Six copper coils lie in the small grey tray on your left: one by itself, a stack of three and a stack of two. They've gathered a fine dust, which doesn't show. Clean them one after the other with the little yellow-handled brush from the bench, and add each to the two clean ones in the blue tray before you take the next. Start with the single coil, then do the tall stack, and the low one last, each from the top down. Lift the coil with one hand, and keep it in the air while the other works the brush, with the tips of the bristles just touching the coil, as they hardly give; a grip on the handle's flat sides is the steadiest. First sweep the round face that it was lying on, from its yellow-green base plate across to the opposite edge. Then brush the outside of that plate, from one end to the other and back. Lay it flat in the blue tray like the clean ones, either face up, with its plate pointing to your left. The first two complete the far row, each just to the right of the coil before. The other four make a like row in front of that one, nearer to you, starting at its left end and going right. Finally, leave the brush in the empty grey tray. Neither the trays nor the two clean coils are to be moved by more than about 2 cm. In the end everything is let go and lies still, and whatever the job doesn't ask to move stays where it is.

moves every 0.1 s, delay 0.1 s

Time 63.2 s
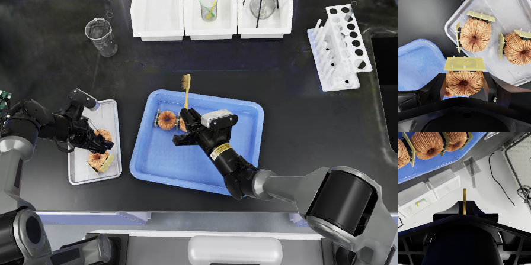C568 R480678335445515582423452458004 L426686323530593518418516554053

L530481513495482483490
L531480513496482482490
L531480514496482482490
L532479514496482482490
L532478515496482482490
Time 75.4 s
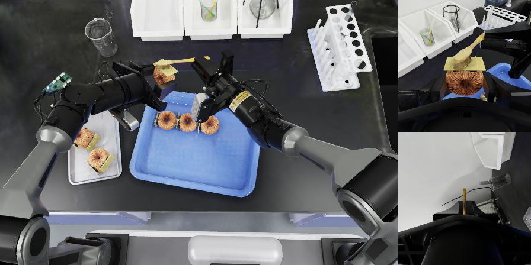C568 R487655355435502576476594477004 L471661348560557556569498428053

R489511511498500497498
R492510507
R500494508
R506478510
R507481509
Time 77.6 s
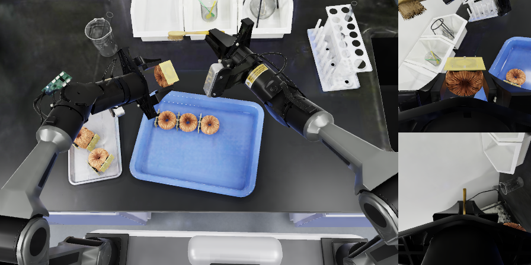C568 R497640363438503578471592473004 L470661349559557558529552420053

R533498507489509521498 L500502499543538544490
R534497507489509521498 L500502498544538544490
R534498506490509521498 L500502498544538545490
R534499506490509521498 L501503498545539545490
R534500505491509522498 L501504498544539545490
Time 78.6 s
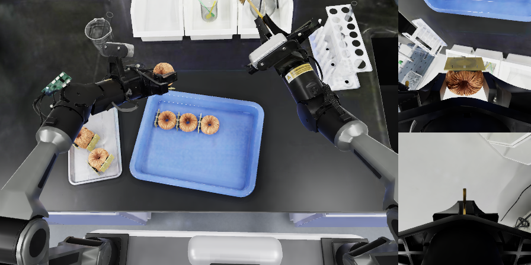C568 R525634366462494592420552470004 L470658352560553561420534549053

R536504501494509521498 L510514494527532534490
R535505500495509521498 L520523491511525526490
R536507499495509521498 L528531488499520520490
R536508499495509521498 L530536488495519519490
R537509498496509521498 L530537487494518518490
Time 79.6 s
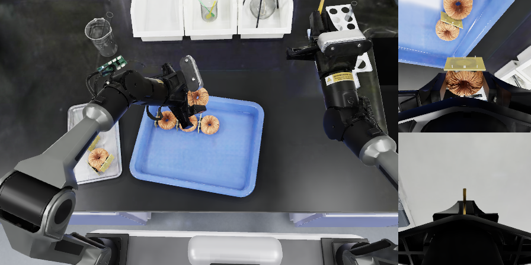C568 R552630364490489599401500490004 L491676343556578529471485595053

R498513503497500497498 L526532490496518519490
R498513503497499497498 L526532490497518519490
R498512503498499498498 L525531489497517519490
R498511503498500498498 L525530489497518519490
R498508503 L521532491497516517490
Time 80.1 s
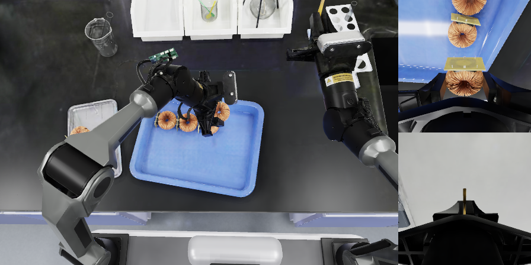C568 R552631364490490599400500490004 L505689338541591509499491600053

R499503502 L516533492498514516490
L510527495499511513490
L503524497500507509490
L497520500501504507490
L495517501501503505490
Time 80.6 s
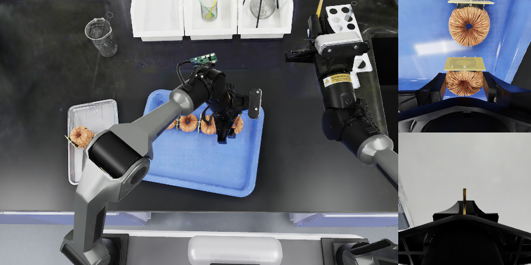C568 R552633364490491599400501490004 L512702335528596498515498599053

L495514503502503504490
L496508503503503503490
L497506505504503503490
L498504505504503502490
L498505505504503502490
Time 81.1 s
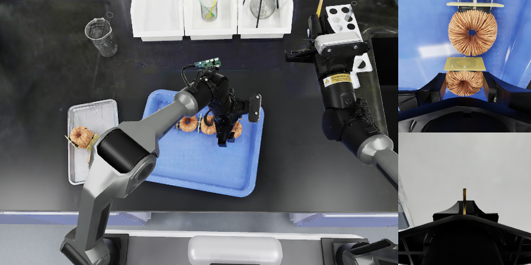C568 R552633364490491599400502490004 L512709334525597494516502599053

L498505505504503502490
L498505505504502502490
L498503504504503502490
L497503503504503502490
L496503502504503502490
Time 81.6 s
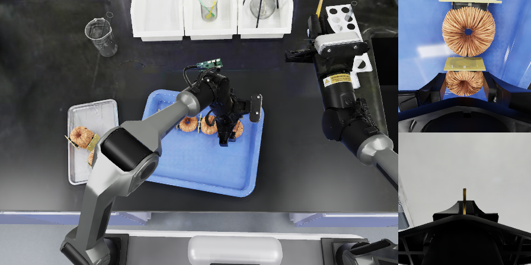C568 R552633364490491599401502490004 L513711335525597495515501599053

L495503502504503502490
L495503502504503502490
L495503501503503503490
L494503500502502503490
L495502500
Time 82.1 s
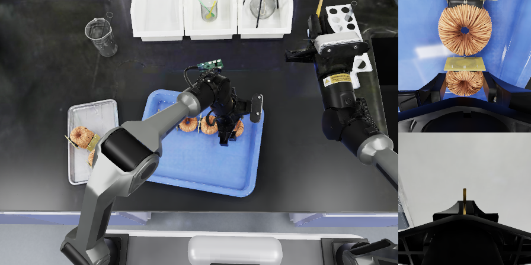C568 R552633364490491599400501490004 L513711336525597497517499599053

L495502500
L496502500
L496501499
L497501499
L497501499
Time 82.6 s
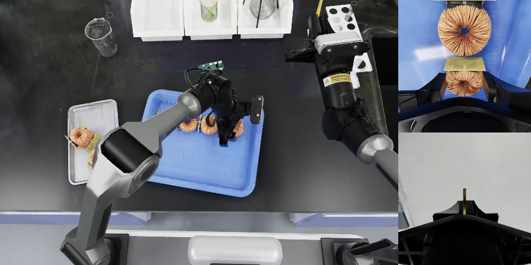C568 R552633364490491599400501490004 L513711336524597498518497598053

L498501499
L499501499
L499501499
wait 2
L499501499500500500514
L499501500500500500511
L499486499500498500508
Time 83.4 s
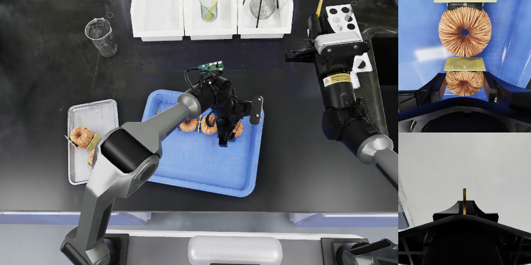C568 R552633364490491599400501490004 L512711335523597498518498598059

L502468501500496498500
L503464501500496498500
L501462502500489496518
L498466502500482496518
L491474500500476496509
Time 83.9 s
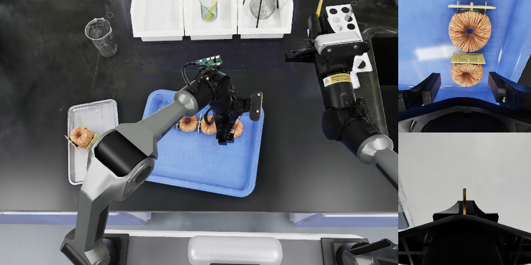C568 R552633364490491599400501490004 L511704335523597499512498599077

L484482497499474497500
L478489496499474498500
L478491500501474498500
L477493501502474497500
L477494501502474497500
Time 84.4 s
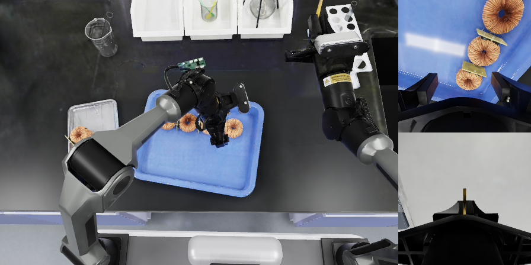C568 R552633364490491599400501490004 L502698332522597504479501598081

L477494501502474497500
L477495501502474498500
L476496501502474498500
L476496501502474498500
L476497501502474498500
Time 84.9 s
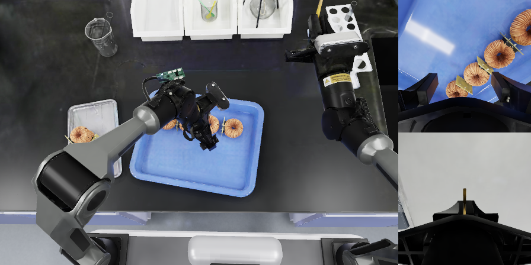C568 R552633364490491599400501490004 L490697330519597512446500584081

L475497502502474499500
L475498502502474499500
L475498502502474499500
L475499502502475499500
L474499502502475499500
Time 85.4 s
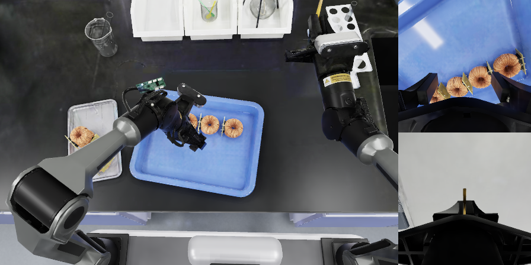C568 R552633364490491599400501490004 L477695327513598518420500560081

L474500502502475499500
L474500501502475499500
L473501501502475500500
L473501501501475500500
L473502502501475500500
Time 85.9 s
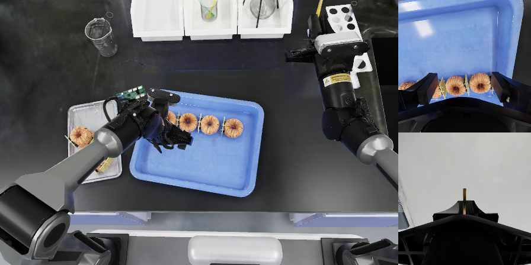C568 R552633364490491599400501490004 L465693325506597522404500529081

L473502501501475501500
L471503499500476501500
L470503498500476501500
L469503497499476502500
L469503497499475502500
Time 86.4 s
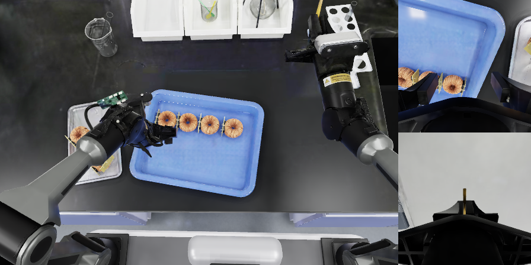C568 R552633364490491599400501490004 L453692323499597524400501494081

R487508498498496503498 L473504498499478502500
R474516498496493506498 L476504498498481502500
R465523497495491508498 L478505498498484503500
R473520497496493506498 L484505499498489503500
R474521495495494506498 L483506499498489503500
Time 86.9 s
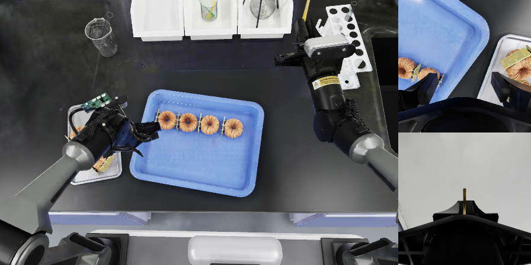C568 R544637364484493598401496484004 L443691320493597523406501466081

R472523493495494507498 L481506499498488503500
R466526491494493508498 L479505498498486503500
R475521493495494506498 L483505499498489503500
R476521491495494506498 L483505498497489503500
R474523489494494506498 L481506498497488503500
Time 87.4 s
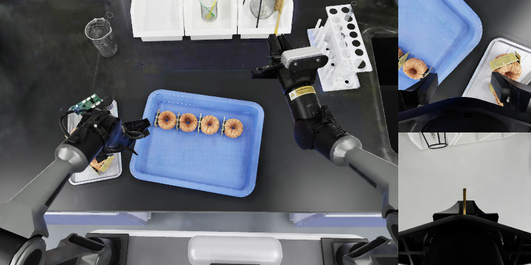C568 R531644362476497597404486475004 L438690319490597522413502451081

R468526487494493507498 L478506497497486503500
R476520489495494505498 L482506498497489503500
R477520488495494505498 L482506498497489503500
R476521486494494506498 L481506497497488503500
R470524482493493507498 L478505496497486503500
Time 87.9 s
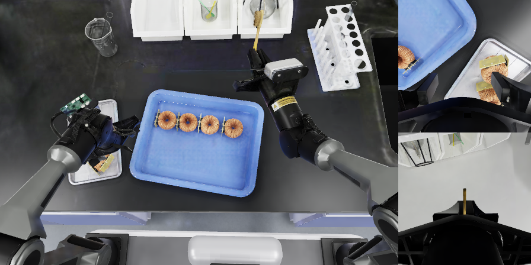C568 R520652358468501595408477469004 L432690318487597519423502437081

R478520485494495505498 L482506497497489504500
R479520484494495505498 L481507497497489504500
R477521483494495505498 L479507497497489503500
R473524480493493506498 L476507496497487503500
R480518483495495504498 L481507497496491503500
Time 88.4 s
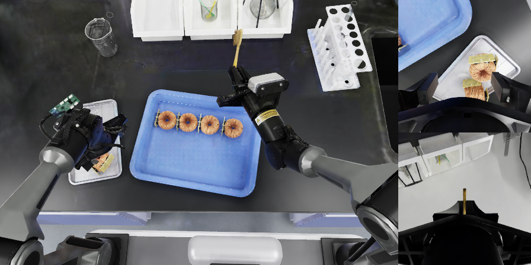C568 R509661352460506591413467464004 L425689316484597517435502424081

R480518481495495504498 L481511496497493503500
R479520479494495504498 L479514496497494503500
R476523476493494505498 L477516496497493502500
R482518481494495504498 L482513499498496502500
R483518479494495504498 L488518502
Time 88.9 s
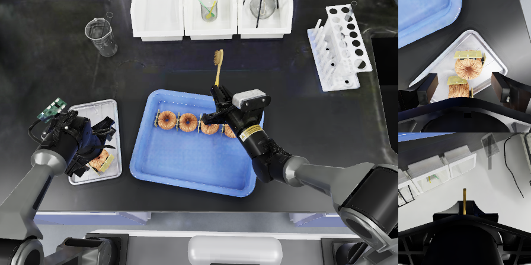C568 R498669344452511587418459460004 L418692313482597513445501417081

R482519477494495504498 L493524503
R481520475494494504498 L495527504
R485518478495495503498 L495525503497500502500
R485510486497497502498 L495523504497500502500
R485503493 L495521504497500502500
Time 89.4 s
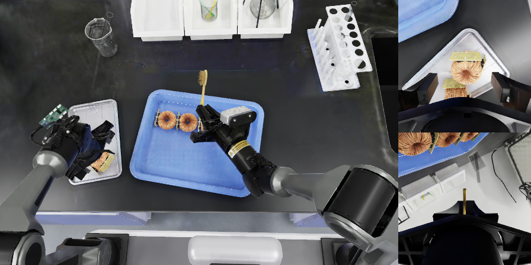C568 R489676335445514582423453457004 L417697313482597515446502416081

R485499497 L496519504497501502500
R486496499 L496518504497501502500
R489497500 L496516503497501502500
R490499499 L496515503497501502500
R491499499 L496515502496501502500
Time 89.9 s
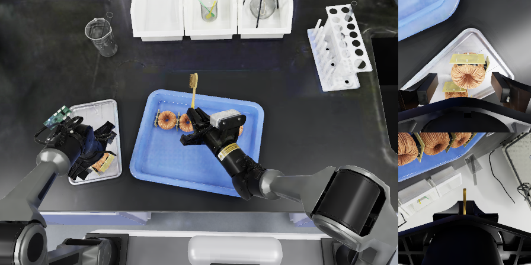C568 R484677335445514582424451457004 L417700314482597515446503416081

R491498498 L496515502496500502500
R491498498 L496515502496500502500
R493497498 L496514502497501502500
R496497499 L497512501497501502500
R499497499 L497511500497501502500
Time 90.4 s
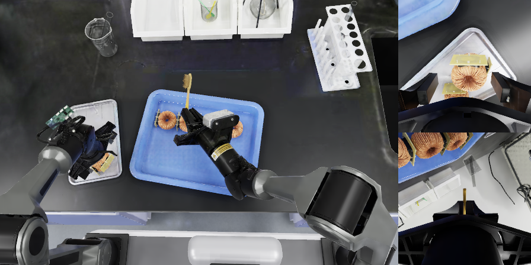C568 R480677335445514582424451458004 L417702314481597515446503416081

R500497498 L497511500496501502500
R500497498 L497511501496501502500
R500497498 L497510501497501502500
R500497498 L498507501
R500497499 L499504502
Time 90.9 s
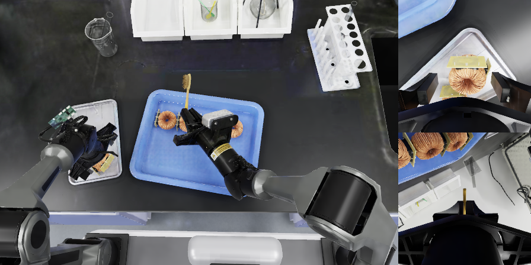C568 R480678335445515582423452458004 L416704314480597513446500416081

R500496499 L499502501
R500497499
hold
hold
hold
